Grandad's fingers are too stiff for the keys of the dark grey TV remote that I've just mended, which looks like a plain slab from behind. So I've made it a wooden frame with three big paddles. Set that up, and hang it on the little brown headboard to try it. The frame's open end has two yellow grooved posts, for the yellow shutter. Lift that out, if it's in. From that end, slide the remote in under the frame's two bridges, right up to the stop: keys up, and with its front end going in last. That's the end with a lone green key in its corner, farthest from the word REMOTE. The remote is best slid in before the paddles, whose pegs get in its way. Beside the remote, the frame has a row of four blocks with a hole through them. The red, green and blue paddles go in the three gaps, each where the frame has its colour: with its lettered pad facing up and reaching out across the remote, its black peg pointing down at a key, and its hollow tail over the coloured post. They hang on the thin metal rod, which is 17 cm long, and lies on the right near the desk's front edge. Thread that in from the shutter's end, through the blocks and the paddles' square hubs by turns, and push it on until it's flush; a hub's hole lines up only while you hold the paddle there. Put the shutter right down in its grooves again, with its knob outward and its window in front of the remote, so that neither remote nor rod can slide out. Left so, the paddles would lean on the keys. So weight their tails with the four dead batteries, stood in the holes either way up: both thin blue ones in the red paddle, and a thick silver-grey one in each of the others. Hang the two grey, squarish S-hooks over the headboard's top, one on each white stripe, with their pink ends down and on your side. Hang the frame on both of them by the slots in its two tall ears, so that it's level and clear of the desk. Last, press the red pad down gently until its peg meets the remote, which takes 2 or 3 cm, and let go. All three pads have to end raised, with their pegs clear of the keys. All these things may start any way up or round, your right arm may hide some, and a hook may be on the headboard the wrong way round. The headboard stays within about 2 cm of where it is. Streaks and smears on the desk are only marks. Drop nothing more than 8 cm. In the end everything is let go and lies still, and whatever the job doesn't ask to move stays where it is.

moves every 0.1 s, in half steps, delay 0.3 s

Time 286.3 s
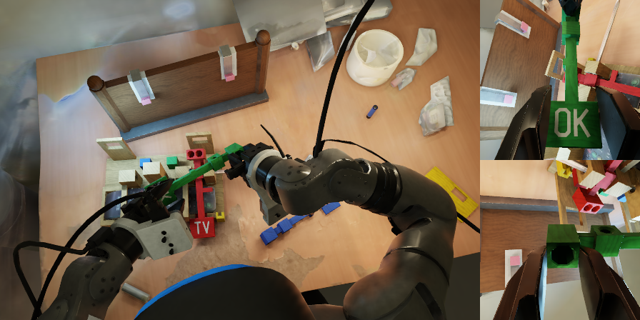C570 R502635303456571555416490446022e565614275 L480630286545548575535568436035e434612215

L501496502
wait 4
L509508511
L517514521
L514518525498500499500
L505520520
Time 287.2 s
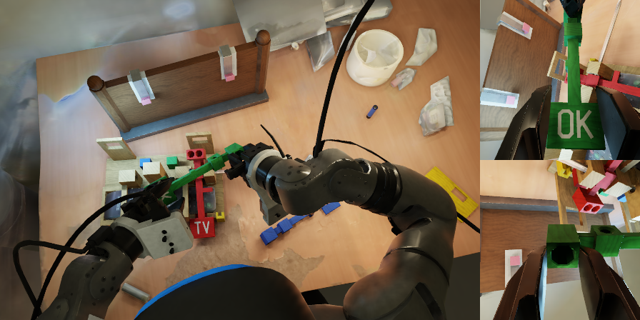C570 R502635303456571555416490446022e565614275 L481630286546547575534569436035e434612217

L503516518
L503510511
L503508511
L503508511
L503508511
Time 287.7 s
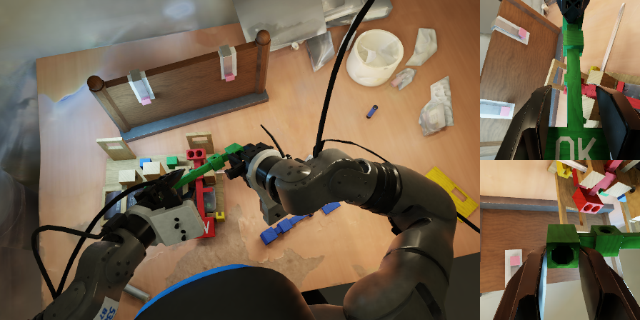C570 R502635303456571555416490446022e565614275 L484633291546547575535568435035e436615221

L503508511
L505506512
L503504511
L500504508
L498500506
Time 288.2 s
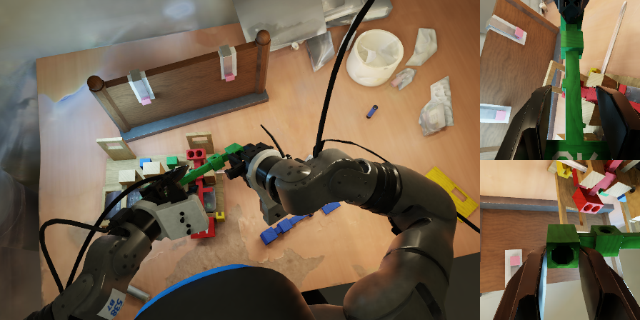C570 R502635303456571555416490446022e565614275 L486635293546548575534568435035e437617224

L499498502500498500465
L499498502500498500465
L499498502500500500480
L500498500500500500487
L502498501500500500487
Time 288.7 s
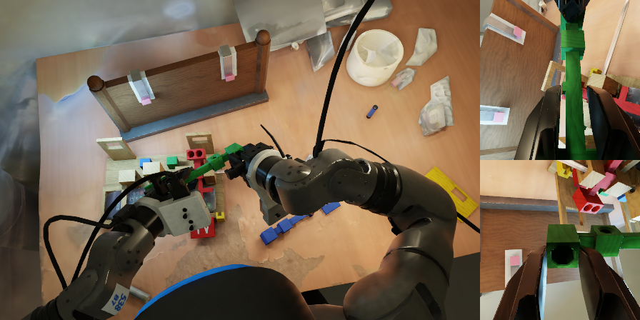C570 R502635302456571555417490446022e565614275 L485635294545548575535568435014e438617225

L500498500500500500487
L501500498
L501498498
L501498498
L502498499
R500500500500500500514 L502498499
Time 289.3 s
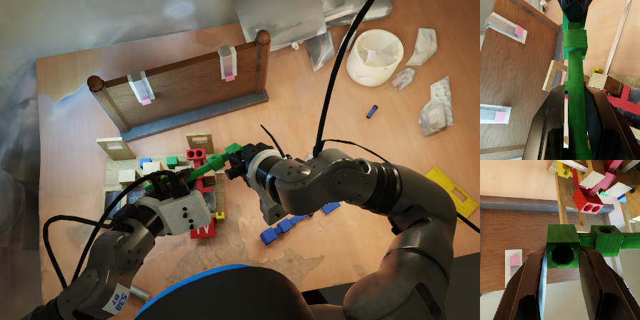C570 R502635302456571555417490446022e565614275 L485635294545549575535568435014e438617225

R500500500500500500513
R500500500500500500510
hold
hold
hold
R509486490 L494476498496488491490
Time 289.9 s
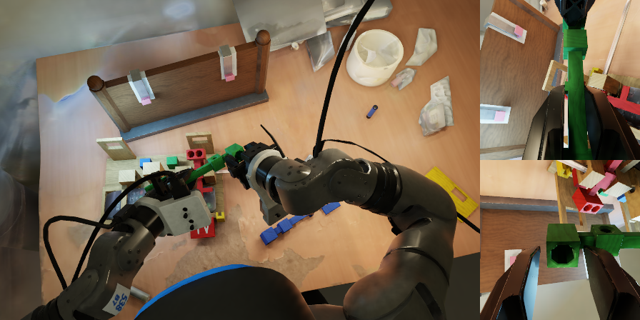C570 R502635302456571555417490446033e565614275 L485635294545549575535568435014e438617226

R518472480 L488452497493474481490
R524456476491510504500 L484454498489464474490
R524448476483520508500 L480472496489462474490
R518458487474528509500e513452512 L474490497487460473490
R512474493471530513500e511456512 L475496493486460475490
R510498501467532513500 L475500493486460475490
R504510501464532517500 L473504492486458477490
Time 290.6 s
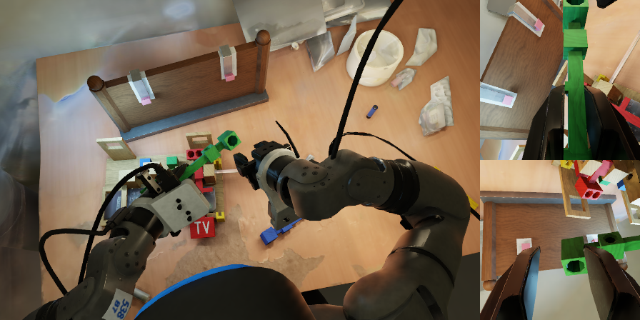C570 R506625300459572556412485455033e567609276 L484628293536546581560556442014e442621230

R504514507464534517500 L473508492484458477490
R506514510466534517500e509484498 L476508491484460477490
R509516511467534515500e513478498 L485512485480466474490
R509518511467534513500 L496506484482468468490
R504518507467534515500 L496510484483468466490e472478490
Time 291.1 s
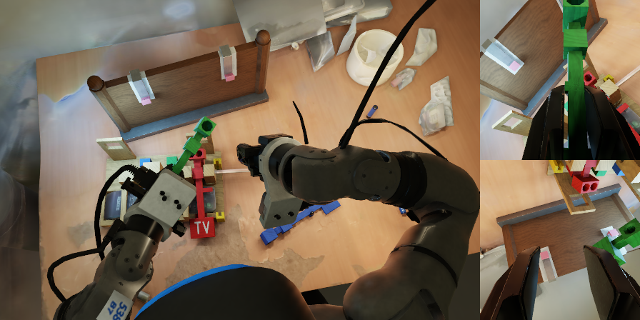C570 R508625301462580547407467482033e568605277 L478627293517547587584540462014e449627234

R507518510468536516500 L493512490483466470490e465474486
R512518510469536514500e509484498 L496520491484466468490
R513516512470536512500e511478499 L496522491484466468490
R514520510470536510500 L490544491483464470490
R512524508468536512500 L490564491483464472490
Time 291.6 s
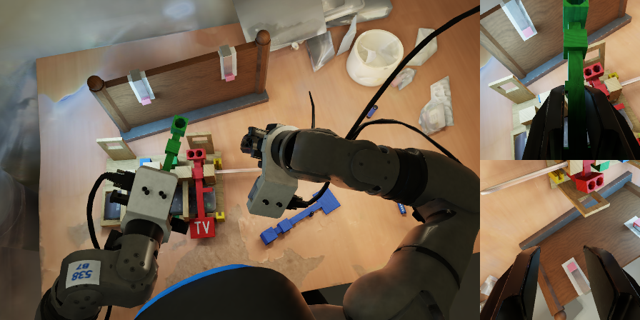C570 R509628302464585538410457511033e569604277 L475627291505551586596520482014e446625233

R514522508470538512500 L490572497489474480490e507526462
R516520509470538510500e504492499 L488568505496482491490e502518463
R518518509473540509500e504486499 L495544505499492498490
R521522508471540506500 L501520504
R518526503469538508466 L501504502
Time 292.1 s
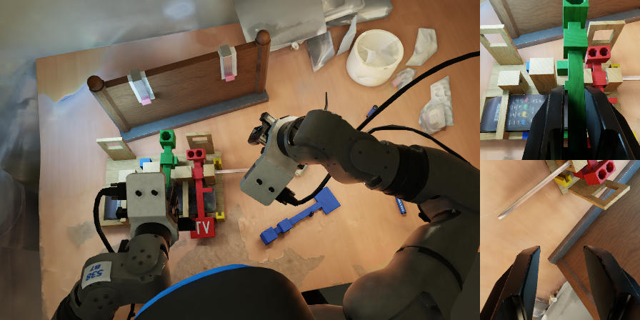C570 R512632304466590528423456547033e570602276 L473640289495560580600500506014e448629229

R520524504471538506466 L502504501
R522522502471540506481 L502504499
R522520502472540504500e502494499 L502504499
R523522498472540504500e502492499 L502504499
R524524496470538502500 L502504499
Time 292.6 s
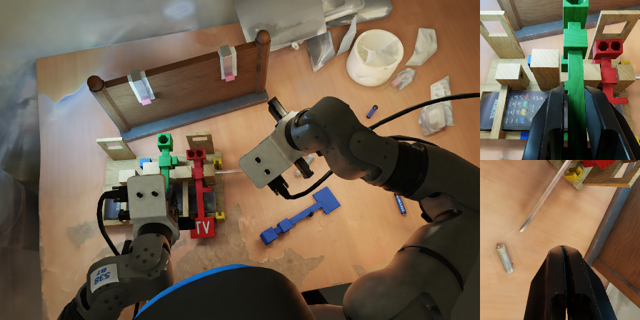C570 R516637305468593517442466575000e570602276 L473642290494560580600499508014e447630226

R524528494470538502500 L502504499
R524530494471538500500
R523546494470540502500
R521554498472538503500
R516540501483526501500
